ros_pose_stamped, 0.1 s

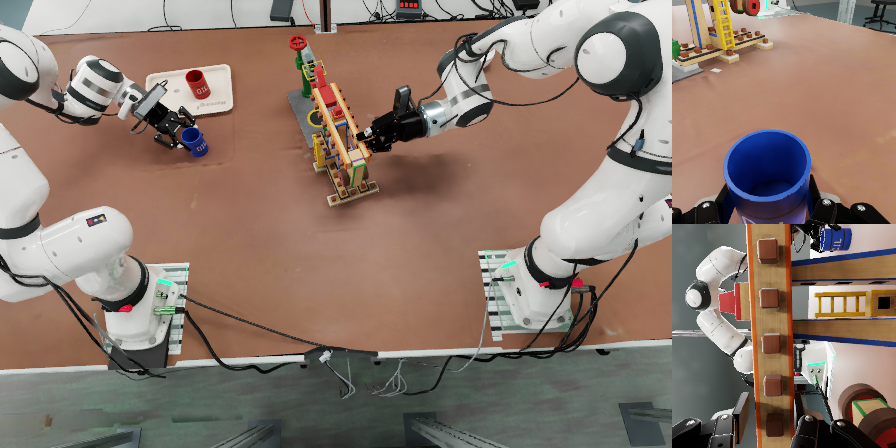R 320 -76 211, -29 96 0, -3 -1 -100, 41. L 470 430 40, -45 -74 -50, -86 52 0, 60. Camera -257 11 1030, 39 -1 -92, -5 -100 -1
right_pose: {position: {x: 0.3202, y: -0.0763, z: 0.2112}, orientation: {x: -0.702, y: -0.093, z: 0.116, w: 0.696}}
right_gripper: {position: 0.0408}
left_pose: {position: {x: 0.4704, y: 0.4302, z: 0.0399}, orientation: {x: 0.425, y: -0.755, z: 0.247, w: 0.434}}
left_gripper: {position: 0.0604}

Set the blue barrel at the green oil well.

right_pose: {position: {x: 0.3202, y: -0.0763, z: 0.2112}, orientation: {x: -0.703, y: -0.093, z: 0.117, w: 0.695}}
right_gripper: {position: 0.0404}
left_pose: {position: {x: 0.4706, y: 0.4284, z: 0.0655}, orientation: {x: 0.427, y: -0.754, z: 0.248, w: 0.433}}
left_gripper: {position: 0.0200}
